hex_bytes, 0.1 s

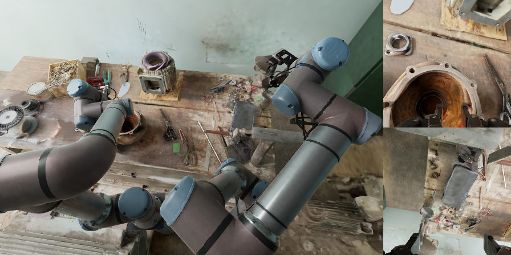R 319 585 537, 1 87 48, -100 2 -3, 87. L -374 867 604, 27 94 21, 96 -27 -3, 29. Camera 1009, -2 85 52, 100 2 0

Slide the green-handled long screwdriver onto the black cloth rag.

8008008008008008000047FB80280180280A8036D4
